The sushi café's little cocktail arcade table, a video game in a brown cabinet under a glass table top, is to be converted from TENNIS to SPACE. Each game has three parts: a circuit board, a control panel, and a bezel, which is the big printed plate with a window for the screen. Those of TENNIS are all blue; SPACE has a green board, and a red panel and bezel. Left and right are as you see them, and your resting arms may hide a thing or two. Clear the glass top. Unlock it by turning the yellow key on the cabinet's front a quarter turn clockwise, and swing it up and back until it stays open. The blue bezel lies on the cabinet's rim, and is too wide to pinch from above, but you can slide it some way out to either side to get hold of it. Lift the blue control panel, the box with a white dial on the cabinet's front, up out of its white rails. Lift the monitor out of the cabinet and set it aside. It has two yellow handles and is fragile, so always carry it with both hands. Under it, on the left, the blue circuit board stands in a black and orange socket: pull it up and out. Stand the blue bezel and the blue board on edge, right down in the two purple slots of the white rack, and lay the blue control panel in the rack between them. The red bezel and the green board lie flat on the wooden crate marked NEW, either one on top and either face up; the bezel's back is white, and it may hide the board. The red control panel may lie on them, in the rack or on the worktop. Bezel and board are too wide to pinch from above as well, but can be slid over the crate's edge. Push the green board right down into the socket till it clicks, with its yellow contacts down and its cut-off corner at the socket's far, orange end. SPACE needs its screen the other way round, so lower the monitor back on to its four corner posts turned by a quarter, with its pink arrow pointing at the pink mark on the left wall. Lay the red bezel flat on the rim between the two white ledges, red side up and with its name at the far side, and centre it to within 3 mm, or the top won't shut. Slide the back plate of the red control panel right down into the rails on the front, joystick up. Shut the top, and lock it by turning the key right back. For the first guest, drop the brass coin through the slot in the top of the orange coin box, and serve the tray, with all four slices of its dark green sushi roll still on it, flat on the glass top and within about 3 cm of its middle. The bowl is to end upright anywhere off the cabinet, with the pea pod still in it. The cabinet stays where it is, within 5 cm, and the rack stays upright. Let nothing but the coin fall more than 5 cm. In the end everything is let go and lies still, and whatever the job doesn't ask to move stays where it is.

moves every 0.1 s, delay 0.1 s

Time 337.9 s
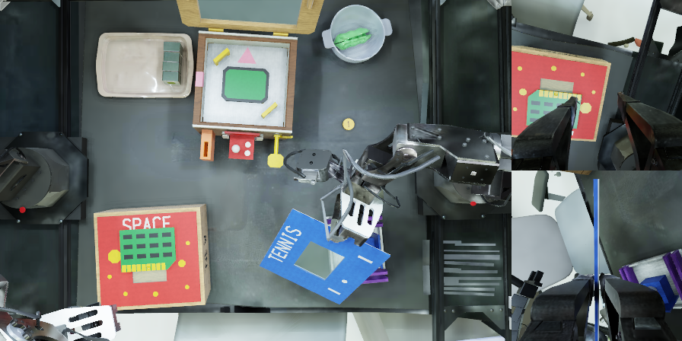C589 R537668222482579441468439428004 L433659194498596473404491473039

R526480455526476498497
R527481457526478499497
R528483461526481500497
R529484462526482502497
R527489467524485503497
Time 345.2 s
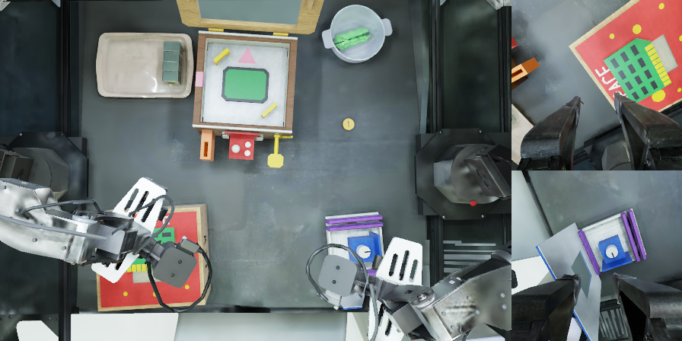C589 R548668213502600492458494410030 L460671239516599500462506408032

R465502550494540497500 L525520569506468494495
R465507551494540496500 L524519570505469492495
R466510552493540497500 L523518571504470491500
R466511553493540498500 L521518571504471490500
R468511554492540498500 L519518570504472489500
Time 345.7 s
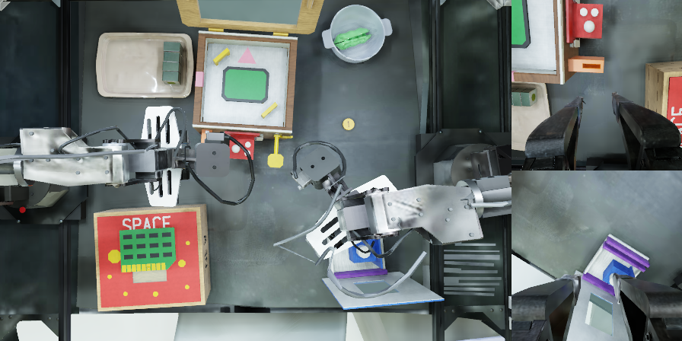C589 R535671234501599483415491448030 L471677267525596514507513401027

R469512553490540499500 L518519570503472488500
R470512554489540500500 L516519571502473487500
R470511555489540501500 L515519572502474486500
R472512555488539502500 L512521572500474484500
R472512555487539503500 L511523570499474483500
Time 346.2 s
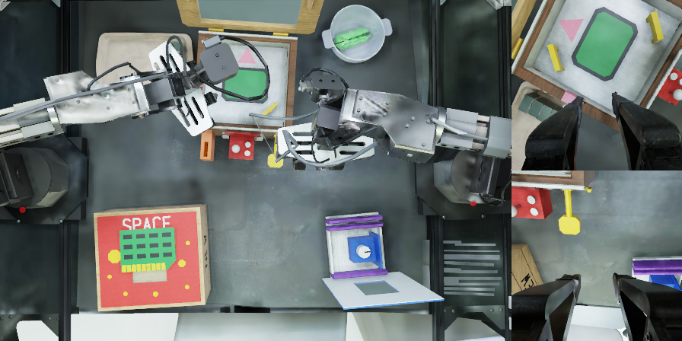C589 R521678262487595471402491515030 L481685301536588530555506417027

R473514554486539503500 L505516545500483489500
R474516553485538503500 L501509519501494496500
R476519551483537503500 L501504501
R477522551483538503500 L501504496
R484513533489525502500 L500503495
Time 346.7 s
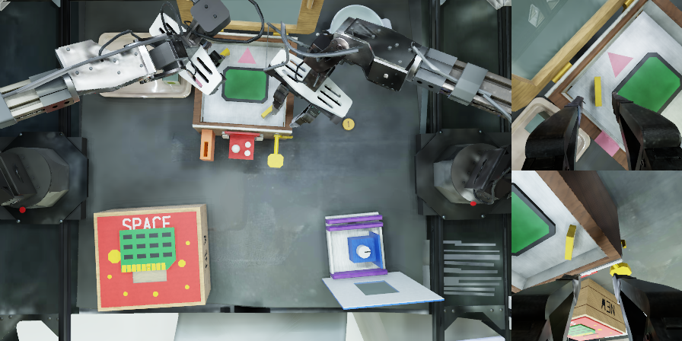C589 R511687286465586464428499569030 L482689314539585536568500426027

R491504514495511502500 L499503496
R495499499498502501500 L500502497
R496498497 L500501498
R496497498
R496497498
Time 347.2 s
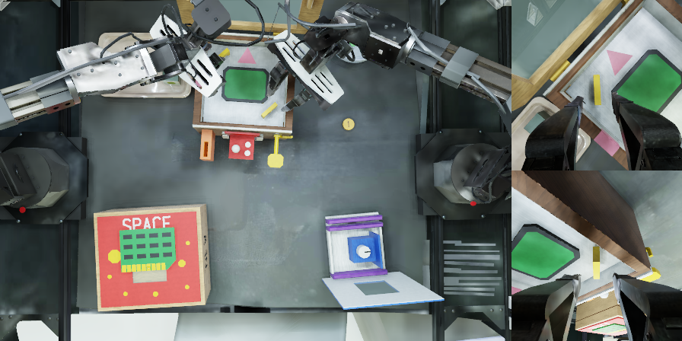C589 R510689290460585464435502576030 L482689313539585536567501425027

R497497498
R498497498
R498499498
hold
hold
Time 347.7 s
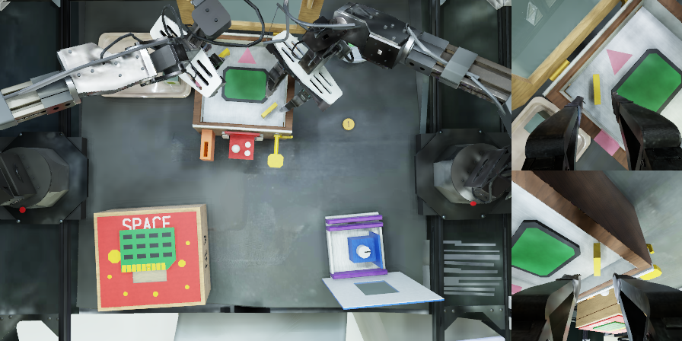C589 R509689289460584464435502576030 L482689313539585536567501425027

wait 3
R497506497 L505506502
R494514494500501500500 L509513505
R493520492 L510518507
R495522490 L511517509
R497520491 L510514509
R498518493 L510511509
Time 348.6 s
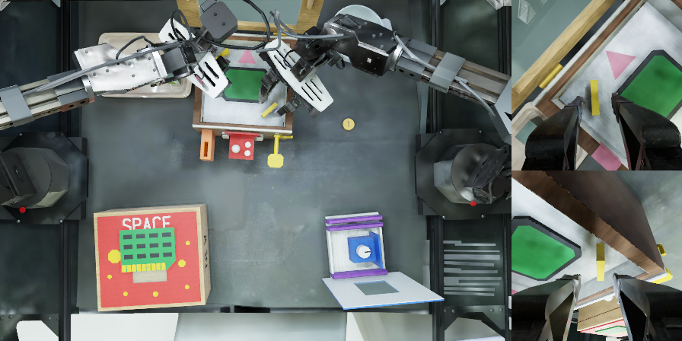C589 R505693287459584465436501577030 L485696314539585535566501425027

R501513495 L507504508
R503508497 L505499507
R504506498 L503497506
R504506497 L503497506
R504506498 L502496506
R504506498 L502497506
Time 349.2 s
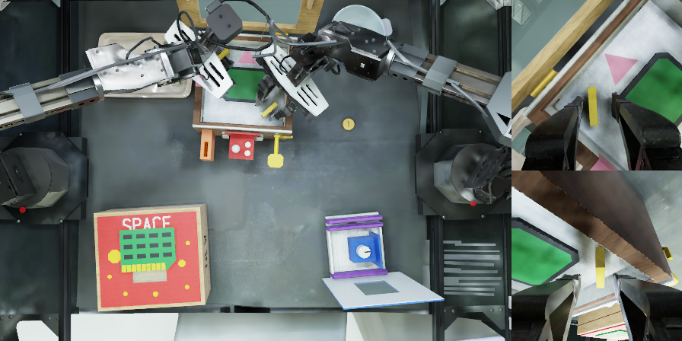C589 R504696286459584465436501577030 L486699315539585535566501425027

R503503499 L501497505
R502502499 L501499503
R501502500500500500471 L501499502500501500473
R501501500500500500471 L500500501499501500473
R500500500500500500484 L500500501499500500487
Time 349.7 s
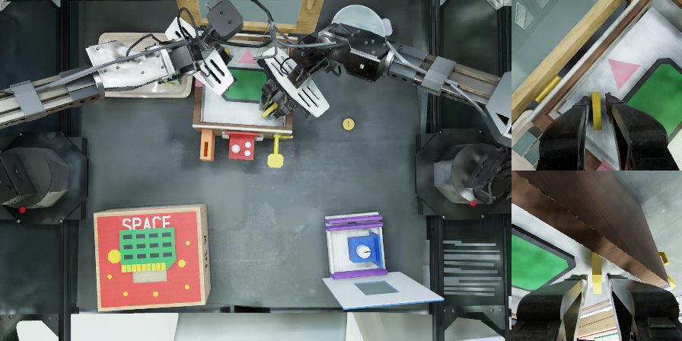C589 R505697285460584464435501576008 L487698317539585536566501425008

R500500501500500500493 L501500498500500500493
R500499501500501500493 L501500498500500500493
R500499501500501500493 L501500498500500500493
L501500498
hold
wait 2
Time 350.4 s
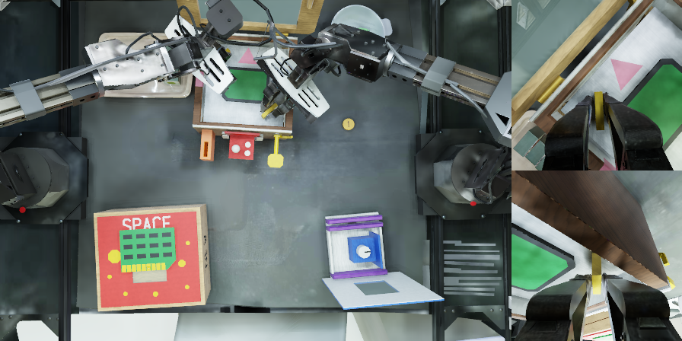C589 R505697285460584464435501576008 L487698316539585536566501425008

R500491501 L500490499
R500482501 L500482499
R500473500 L500474500
R499466501 L500466501
R498461501 L500460500
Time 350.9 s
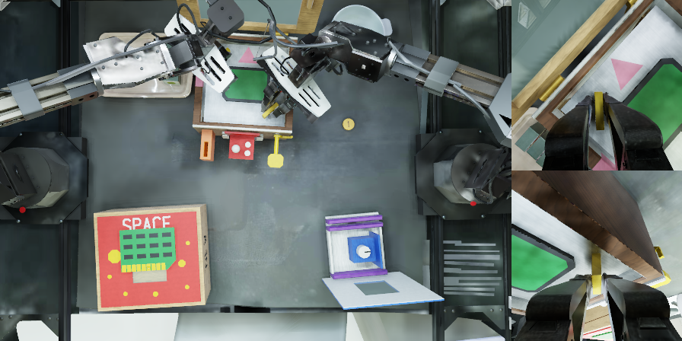C589 R506694285461585464435502576008 L487695316538586535567501426008

R498456501 L500456501
R499454499 L500453499
R499452499501499502493 L499452497
R500456491501498502493 L500456489501500498493
R501461483501498503493 L500460482502499498493
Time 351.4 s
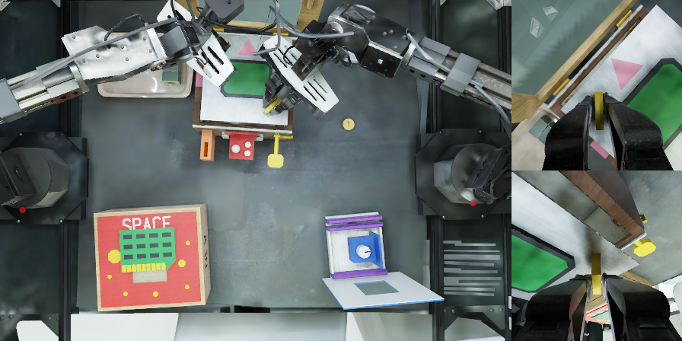C589 R506679284462585463435504576008 L487680315537586534567500426008

R503470471501497503493 L501470468502498498493
R504478463501496502493 L501476458502497498493
R506485454501495502493 L502484450502496498493
R507492449500494502493 L502490444501496499493
R506494446500494502493 L501494441501496499493
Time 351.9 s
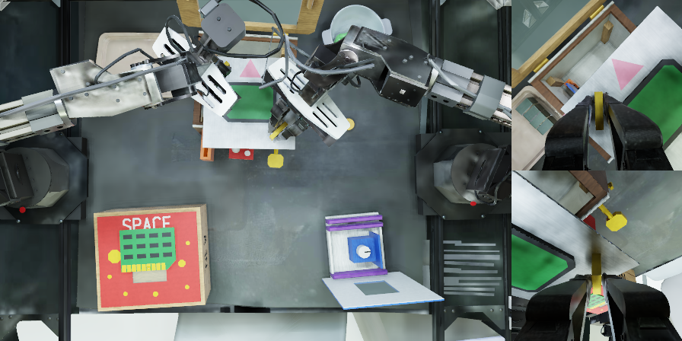C589 R508671269463585461431503572008 L488672299536586537572500430008

R506495446500494502493 L501493441502496499493
R506496447500494502493 L501494441502496499493
R506496447500494502493 L501494443502496499493
R506495448500494502493 L502494443502497499493
R507496449501495502493 L503494444502497499493
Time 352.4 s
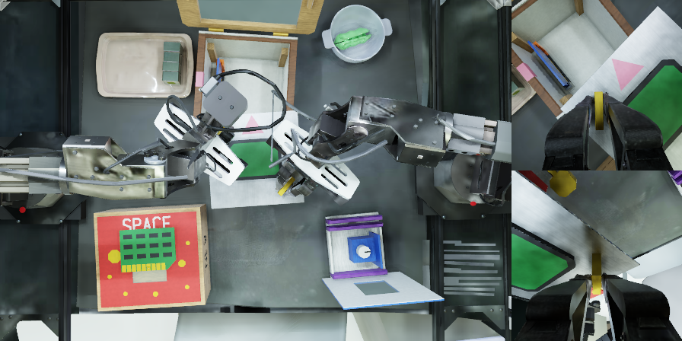C589 R512670242467584457424503565008 L488672270532586540578500438008

R507497449501495501493 L504496445502496500493
R507497449500495501493 L504496445502496500493
R507501453500495501493 L503500449502496500493
R506505457500495501493 L503503454502496500493
R504513466500496501493 L502512463502497500493
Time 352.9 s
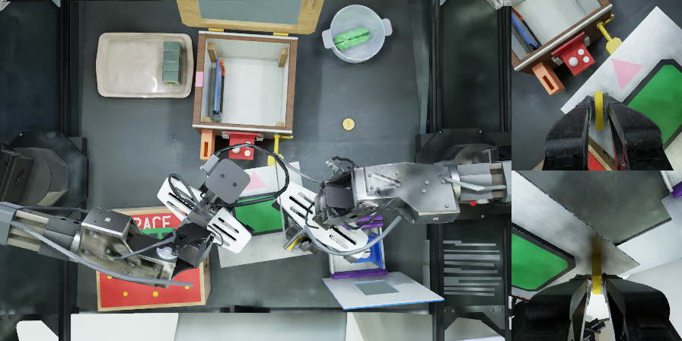C589 R515671221470584455419503559008 L490672247530586542582500443008

R503521474500497501493 L502520472
R500534486 L501532485
R499542493 L500541493
R498546500 L500545500
R498547502 L499546502
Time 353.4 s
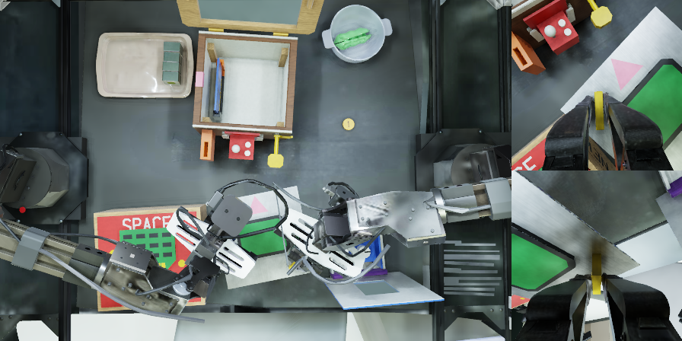C589 R517683212471584454417502556008 L490684237528586543584499446008

R497544502 L499543503
R497541502 L499540503
R497533502 L499533503
R497528502 L499526503
R497521503 L499520504
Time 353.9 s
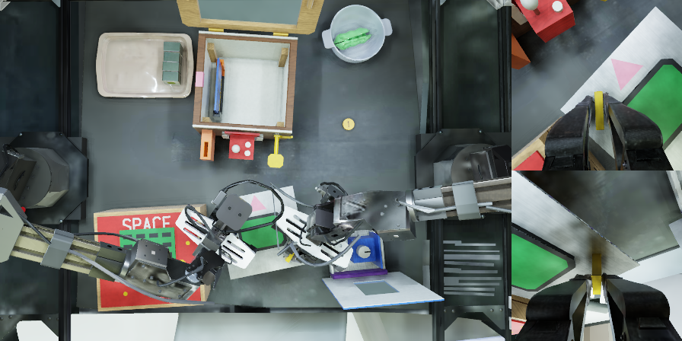C589 R517702212471584454417502556008 L490703237528586543584500446008

R497517502 L499516504
R497514502 L499512503
R497511503 L499510504
R497507502 L499505504
R497504502 L499502504
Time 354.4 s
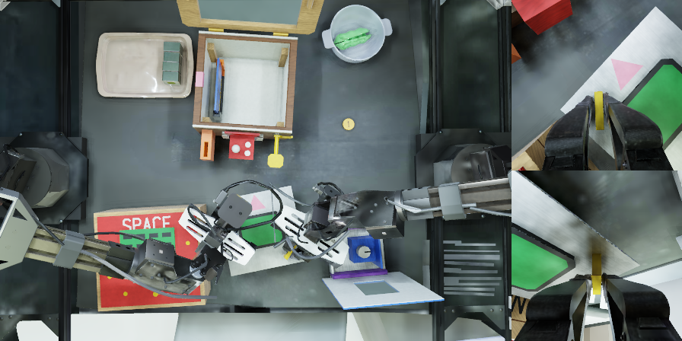C589 R517707212471584454417502556008 L490708237528586543584500446008

R497501503 L499500504
R497501502 L499500504
R497501503 L499500504
R498501503 L499500504
R497500504 L499500504
R498501503 L499500502
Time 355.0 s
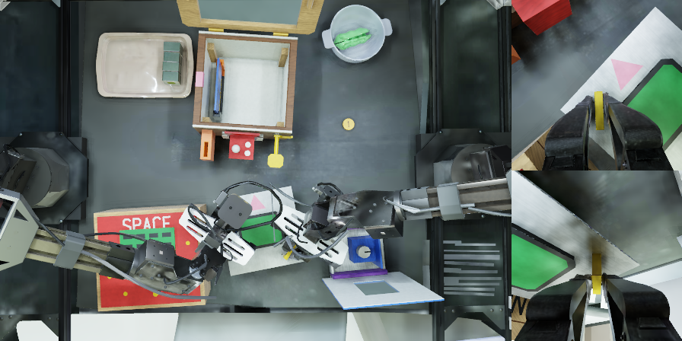C589 R517707212471584454417503556008 L490708237529585544584500445008

R498501503 L499500502
R498501503 L499499503
R498500503 L499499502
R498501503 L499500502
R499501503 L499500502
R499501503 L499500502
R498500503
R498500502
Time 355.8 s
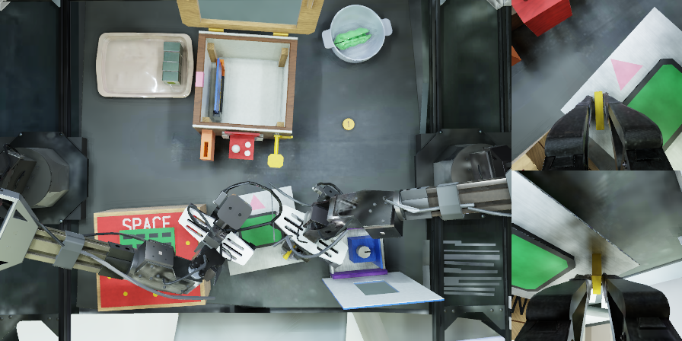C589 R517707212471584454418502557008 L490708237529585544583500445008

R499500502
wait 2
R499500501501500500519 L500500500500499500519
R499500501501500500519 L500500500500499500519
R499499499500500500514 L500500500500499500514
R501498494
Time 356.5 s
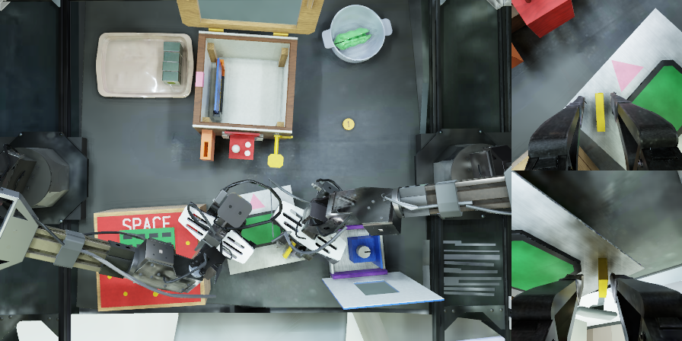C589 R516708214470584455418501557026 L490708238528585545584501445025

R502498494 L500500498
R502499495 L500500498
R501499495 L500500498
R501499496
R501499498 L501500497
R502485508501499501500 L498488491499501499500
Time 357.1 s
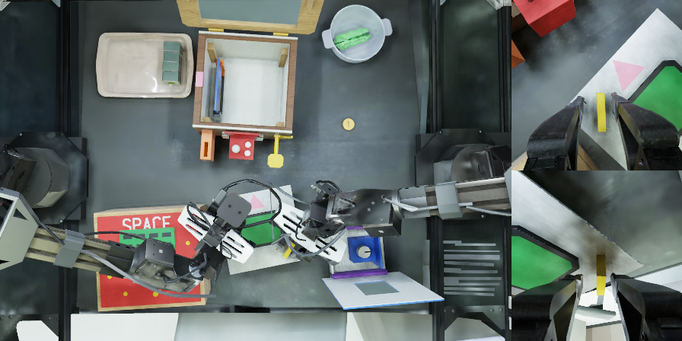C589 R516708213470584455418502557026 L490708238528585545584501446025

R504472517502498501500 L493476485
R494463533507495503500 L491461476495499495500
R484462546511494505500 L490453471491497493500
R474467558517491506500 L478456464484490493500
R467471566522489506500 L466462461478484495500
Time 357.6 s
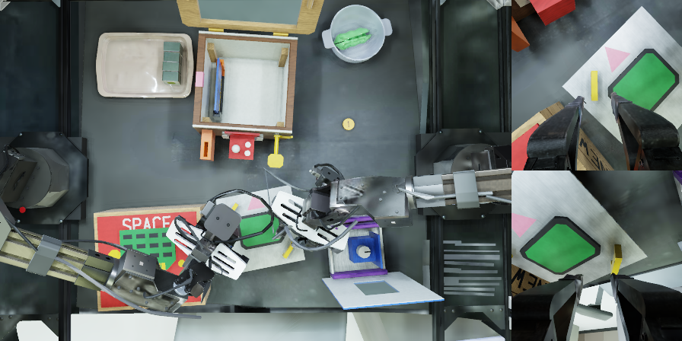C589 R513695225471588462413493549026 L485695229530587538587491452025

R465475572526488504494 L455473458475481500500
R465480575527489502494 L448484457475480504500
R467481577528491501493 L442494460476480509500
R468482579528493500500 L439499461477480512500
R469485580527495498500 L438510466482480516500
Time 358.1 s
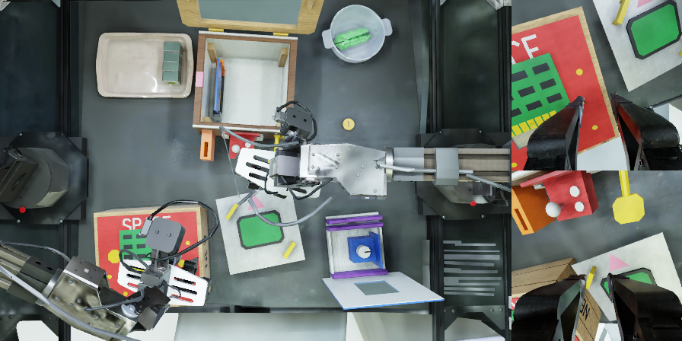C589 R498686255472596494407474527018 L464687210517598510598485489025

R470488582527496497500 L437518471486481519500
R472498582527497494500 L457516482492489514500
R474505583526498493500 L478508492497496507500
R476516581525499491500 L492504499499499503500
R477521581524499491500 L495504501
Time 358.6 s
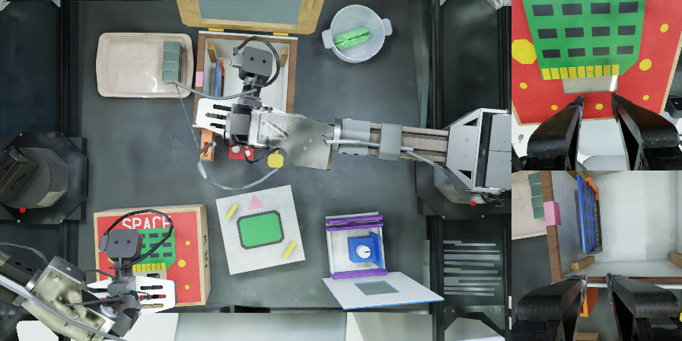C589 R486687285479594526404475513017 L449691203501600499600499506025

R486513555516499494500 L496503501
R495502529508500498500 L496503501
R499494513504500500500 L497502500
R499494507 L498502500
R500494506
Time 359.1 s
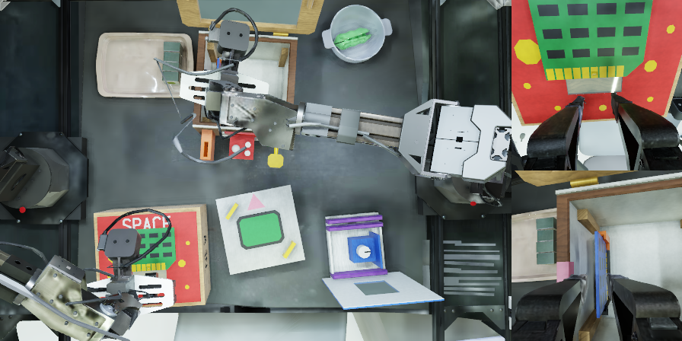C589 R482693301486590540402480509017 L448691203499600499600501506025

R500493505
R500495504
R500495503
R501496502
R501497502
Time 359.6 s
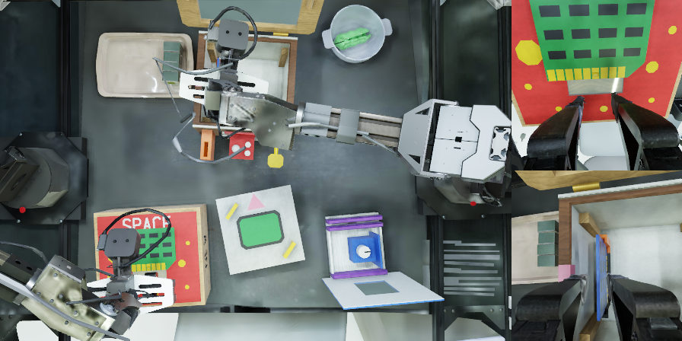C589 R482693301486590541402480509017 L448692203499600499600501506025

R500496501
R500497500
R500497501
R500497501
R501497501
R500498501
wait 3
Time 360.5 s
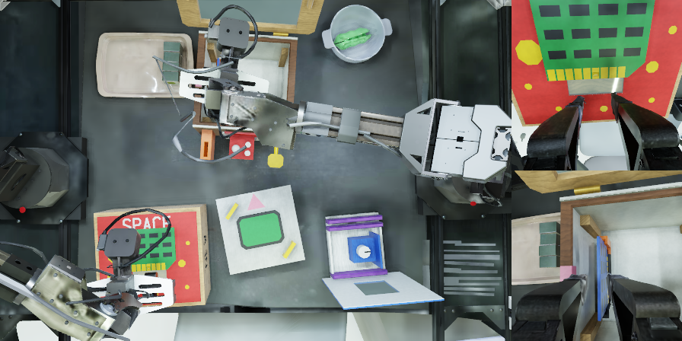C589 R482692302485590542402480509017 L448692203499600499600501506025

hold
R500507501
R499514500
R500521500
R501526499
R502523499
R502525499
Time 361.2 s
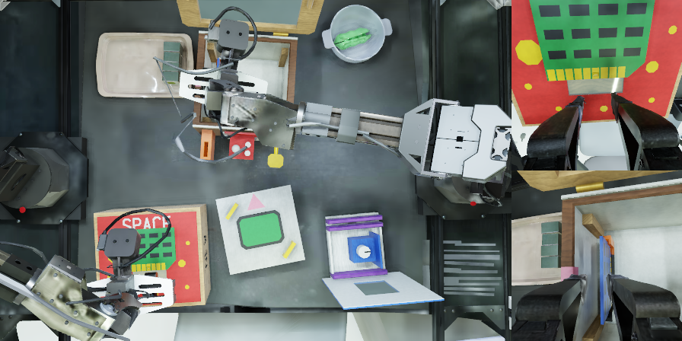C589 R481694302483589542403478508017 L448692203499600499600501506025

R503526499
R502526499
R503522499
R503521499
R503520498
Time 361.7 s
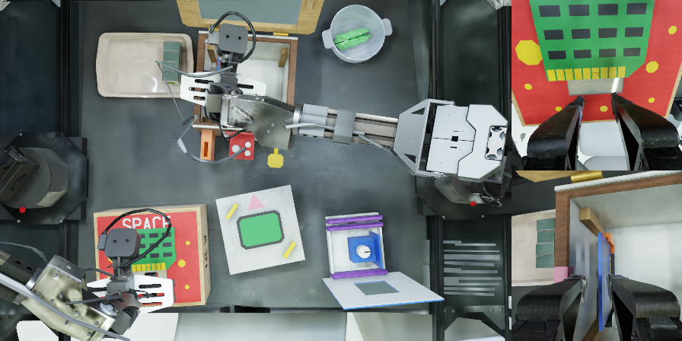C589 R480698302483589542403477508017 L448692203499600499600501506025

R503523499
R504523499
R504522498
R503518498
R504516498
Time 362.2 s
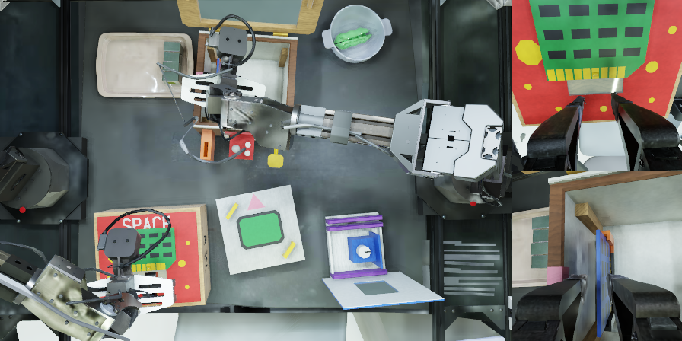C589 R480702302483589542403477508017 L448692203499600499600501506025

R504515498
R504514498
R504514498
R504514498
R503511499
R501506499
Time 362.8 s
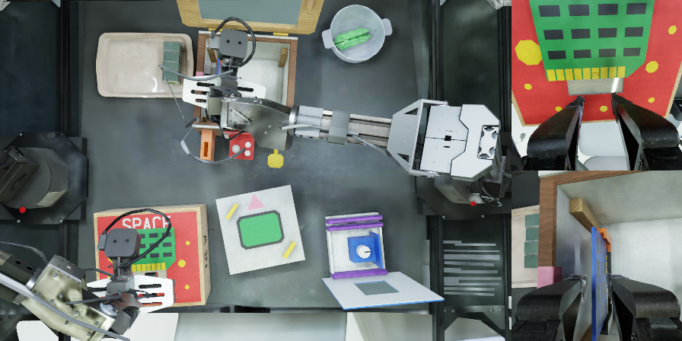C589 R481705302485589542403479508017 L448692203499600499600501506025

R500503499
hold
hold
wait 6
R500500500499500496492
R500501500499500491492
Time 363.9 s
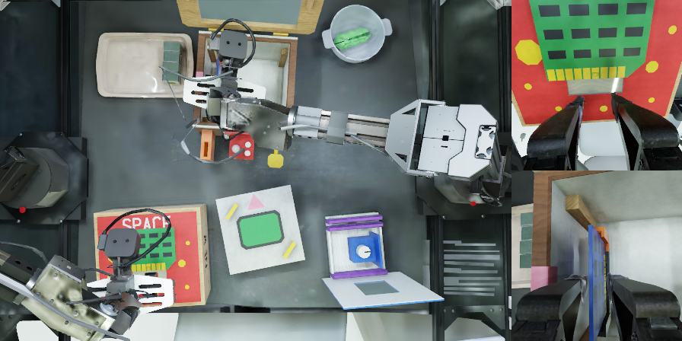C589 R481706302487590542402481509013 L448692203499600499600501506025

R498498500499500489487
R498498499499500488491
R500499500499500491500
R500498500500500496500
R500491500
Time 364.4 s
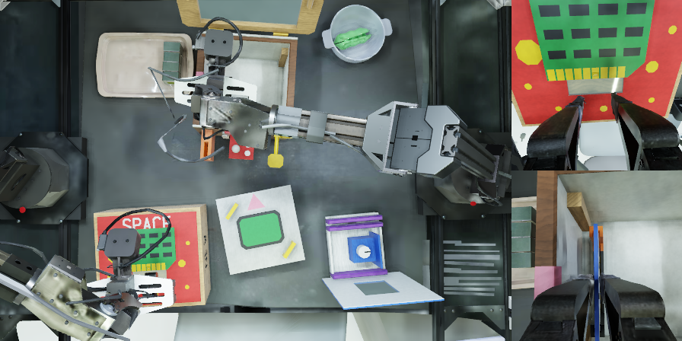C589 R481706302499591541401495509004 L448692203499600499600501506025

R500484500500500498497
R500477500
R499471500500500499497
R500469501500500499497
R500471500500500498497
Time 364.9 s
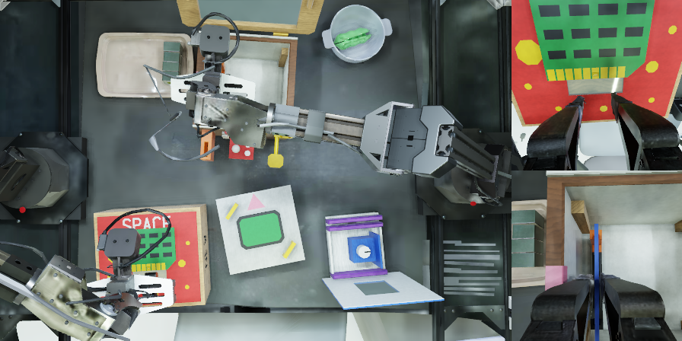C589 R481700302502592540400498508004 L448692203499600499600501506025

R502472500
R504471499
R510467500
R516461499501499499497
R523453498
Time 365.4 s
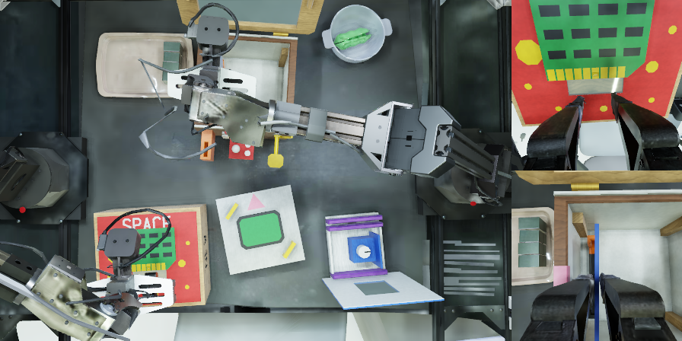C589 R483691301504592540400501509004 L448692203499600499600501506025

R525452497
R529450491501495502497
R531450484500491502497
R533454472501485502497
R533460458500481502497
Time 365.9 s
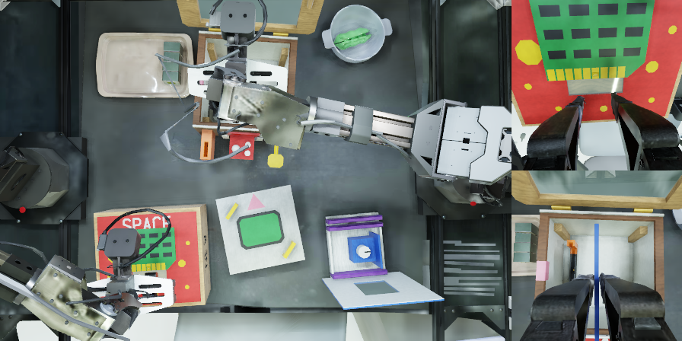C589 R497672297502592540400502500004 L448692203499600499600501506025

R533472446500476502497
R534483441500474502497
R537492440500472502497
R539499440500471501497
R541507439500468501497
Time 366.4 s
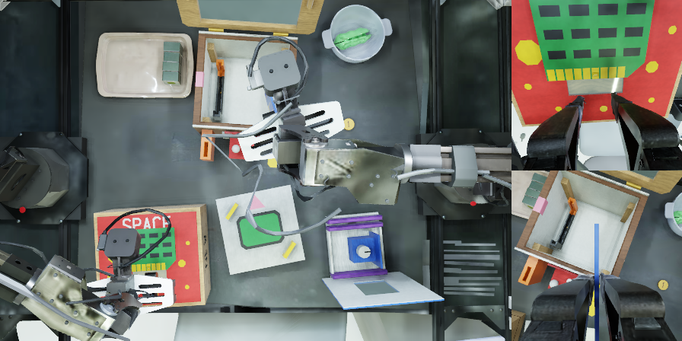C589 R513665273486592538407501462004 L448692203499600499600501506025

R542513440500466501497
R544518441500464501497
R545521442500463500497
R546525445499462500497
R548528447499461500497
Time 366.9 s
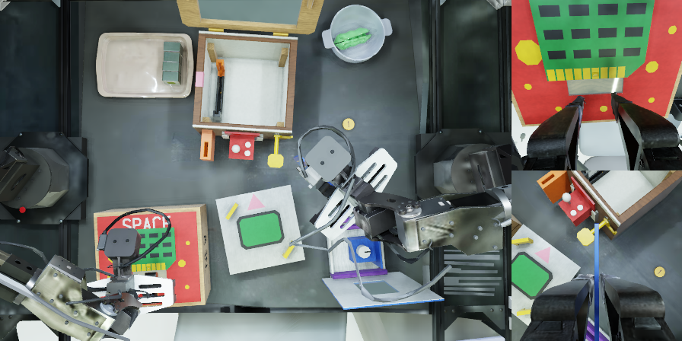C589 R531671250469591526436500423004 L448692203499600499600501506025

R548529451500461500497
R549531453500460500497
R543532461500464499497
R538533468500469499497
R526534479500479499497
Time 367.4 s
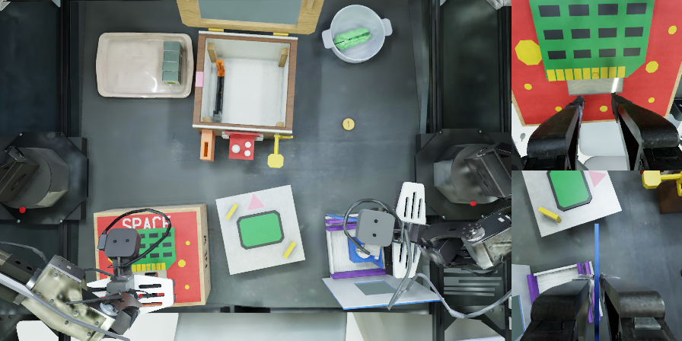C589 R553684230459591502494500400004 L448692203499600499600501506025

R518535487500486499497
R508524494500493499497
R503513496500497499497
R502507498
R501505497
